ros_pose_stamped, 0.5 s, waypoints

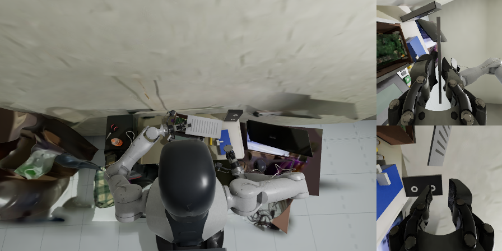R 282 -269 128, 94 34 0, 0 -1 100, 27. L 427 -29 188, 22 -96 -17, -30 -24 93, 4. Camera 70 -22 1280, 31 0 -95, -5 -100 -2
right_pose: {position: {x: 0.2823, y: -0.2689, z: 0.1283}, orientation: {x: 0.408, y: 0.576, z: 0.580, w: 0.407}}
right_gripper: {position: 0.0268}
left_pose: {position: {x: 0.4275, y: -0.0286, z: 0.1875}, orientation: {x: 0.765, y: -0.046, z: 0.183, w: 0.616}}
left_gripper: {position: 0.0042}

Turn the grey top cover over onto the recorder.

right_pose: {position: {x: 0.2834, y: -0.2684, z: 0.1293}, orientation: {x: 0.405, y: 0.577, z: 0.580, w: 0.408}}
right_gripper: {position: 0.0262}
left_pose: {position: {x: 0.4277, y: -0.0416, z: 0.1500}, orientation: {x: 0.732, y: 0.024, z: 0.106, w: 0.672}}
left_gripper: {position: 0.0000}
